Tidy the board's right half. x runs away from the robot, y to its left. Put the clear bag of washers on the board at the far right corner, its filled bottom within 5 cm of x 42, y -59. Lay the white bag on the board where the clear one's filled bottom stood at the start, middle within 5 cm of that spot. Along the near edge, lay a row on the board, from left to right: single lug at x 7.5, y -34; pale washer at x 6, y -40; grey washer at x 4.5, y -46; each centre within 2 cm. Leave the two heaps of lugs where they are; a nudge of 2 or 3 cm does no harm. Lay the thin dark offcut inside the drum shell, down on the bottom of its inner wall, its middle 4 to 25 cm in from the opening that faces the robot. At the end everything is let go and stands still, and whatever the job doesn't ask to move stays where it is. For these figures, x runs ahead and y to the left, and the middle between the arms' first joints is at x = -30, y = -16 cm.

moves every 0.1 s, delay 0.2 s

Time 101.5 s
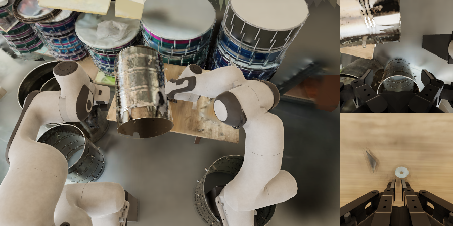C561 R503776421467594506484500401010e560643339 L422704354500600502503502400085e428621235

R507500493
R505500494
R503500496
R501500498
hold
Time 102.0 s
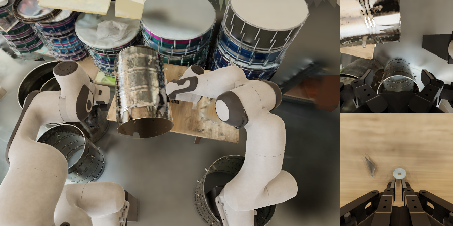C561 R505776420468594505485500401010e561642338 L422704354500600502503502400085e428621235

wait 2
R501499499
R504499499
R506499498
R509499498
R510499498
R511499499
R511498499
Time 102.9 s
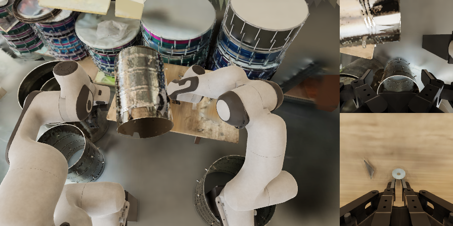C561 R506776419468595505485500401010e561641338 L422704354500600502503502400085e428621235

R510498499
R500500500
hold
hold
R498500501
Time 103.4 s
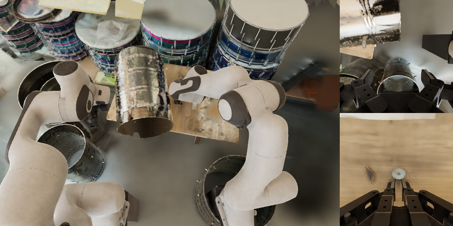C561 R509776418468595505486500401010e563641337 L422704354500600502503502400085e428621235

R499492501500497499509
R499485501501494498509
R502485500502484494513
R504485501503475491505
R506486502504467488508
R505487505505463487500
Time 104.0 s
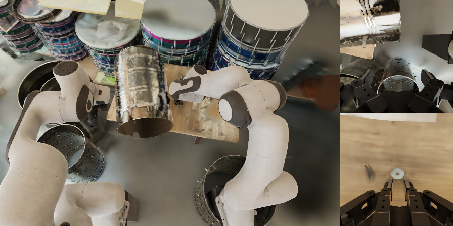C561 R510775417470595502495501400021e563640337 L422704354500600502503502400085e428621235

R504488508506461486509
R502489509506461486505
R502490509506461486509
R502490509506461486505
R502495510505466487506
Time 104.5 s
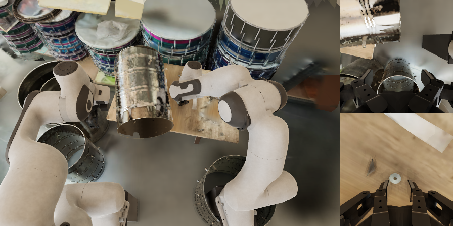C561 R514774415485599497541503409031e562639335 L422704354500600502503502400085e428621235

R501500511505472489500
R498503511504482492500
R496507512503490495500
R495508512502496496500
R495508513502498497500
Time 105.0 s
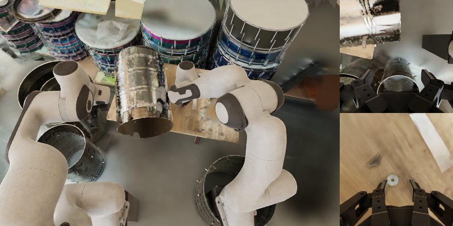C561 R515774415497600498571500430037e560639335 L422704354500600502503502400085e428621235

R494505515503499498500
R494503516503499498500
R493502516503499498500
R493503516503499498500
R493503516503499498500
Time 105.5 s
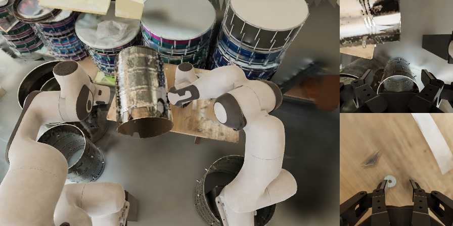C561 R516777414498600497573499431037e559640336 L422704354500600502503502400085e428621235

R493503516503499498500
R494503516503499498500
R494503515503499498500
R494503514503500499500
R495503510
R497503505
R499502502
hold
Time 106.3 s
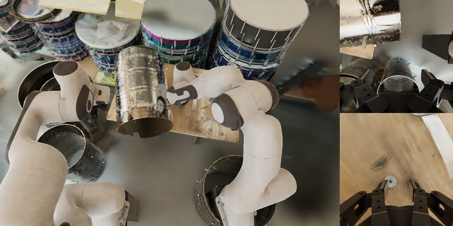C561 R514777418500600499574500433037e557642337 L422704354500600502503502400085e428621235

hold
hold
hold
hold
hold
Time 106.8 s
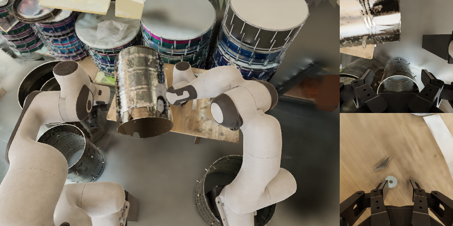C561 R514777418500600500573500432037e557642337 L422704354500600502503502400085e428621235

R501501499
R501501499
R501501499
R501501499
R501497499500498500500
R501493499
R501490499
R501488498
R499487502
R498487506
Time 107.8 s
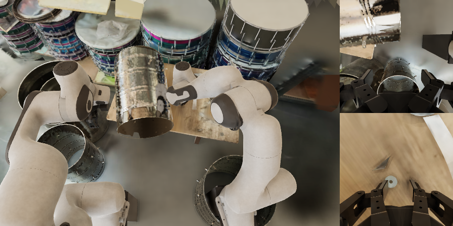C561 R514777418500600500573500432037e557642337 L422704354500600502503502400085e428621235

R497488510
R496490512
R497494510
R498496507498498499500
R499497503498498499500
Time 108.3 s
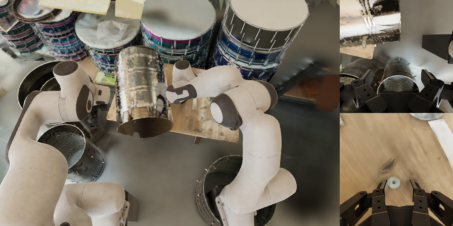C561 R513776421499600501573501432037e557643338 L422704354500600502503502400085e428621235

R499496501498498499500
R500497501
R500499501
R500499501
R500500501
R500501501
R500501501
R500501501
R500501501
R500501501
R500501501
R500501501
R500501501
R500501501
R500501501
R500501501
R500501501
R500501501
R500501501
R500501501
R500502502499498500493
R500502502499498500493
R500502502499498500493
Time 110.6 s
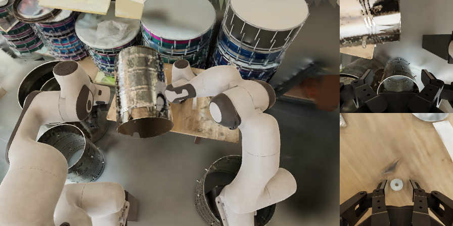C561 R512777422500600501573500432037e556644339 L422704354500600502503502400085e428621235

R499501501
R499501501499498500491
R500501501499498500491
R499501501499498500485
R500502500499498500493
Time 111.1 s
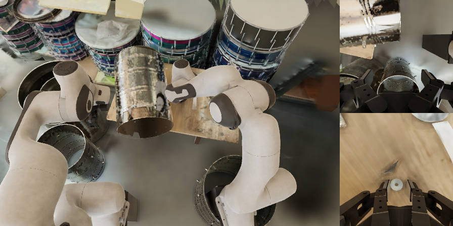C561 R512777422500600500573500432027e556644339 L422704354500600502503502400085e428621235

R500501500499498500478
R500502500499498500479
R500489500499498500479
R500476501499498500479
R500465501
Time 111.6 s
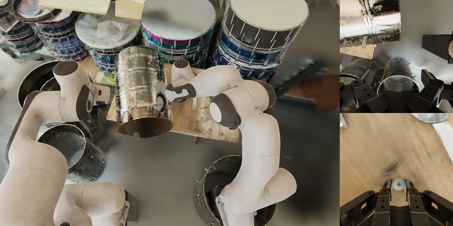C561 R512777422500600501573500432020e556644338 L422704354500600502503502400085e428621235

R501455500
R501458498
R502464495
R502473492498498501490
R501481491498498501490
R501484490497498501490
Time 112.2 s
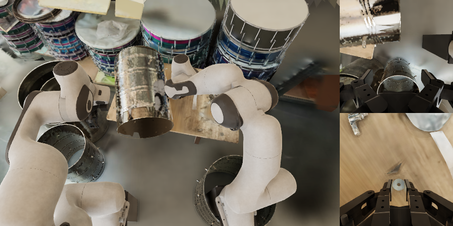C561 R512770425501600502573501432020e557642337 L422704354500600502503502400085e428621235

R501485490497498501490
R501485491498498501490
R502487493
R502491495
R501497495
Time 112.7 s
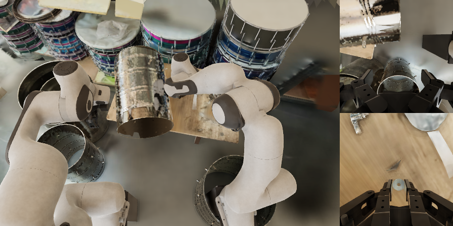C561 R512767424501600500574500433020e558640336 L422704354500600502503502400085e428621235

R500501497
R499504499
R498504501
R498503502
R498502503
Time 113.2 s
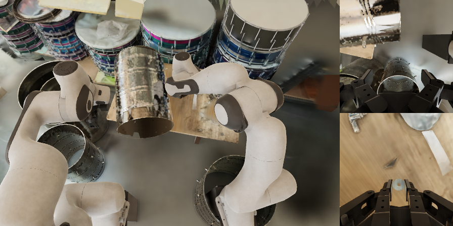C561 R513765422500600499575499433020e559638334 L422704354500600502503502400085e428621235

R498502503
R498502503
R498502503
R498502503
R498502503
R498502503
R499501502
R499501502
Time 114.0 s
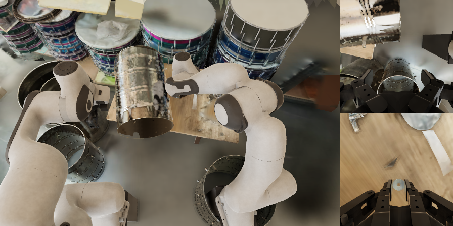C561 R513765422500600500574500433020e559638334 L422704354500600502503502400085e428621235

R499500502
R499499502
R499499502
R507500492500501500490
R516500481499502500490
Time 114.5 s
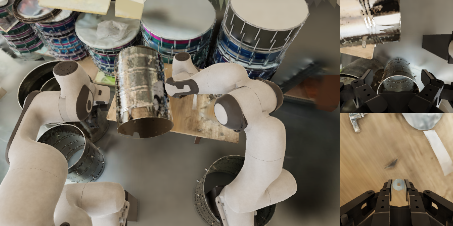C561 R513765422500600500574500433020e559638334 L422704354500600502503502400085e428621235

R531500463499505500490
R546498447500507499490
R559494432500509499490
R565489422500510499490
R567487417501511499490
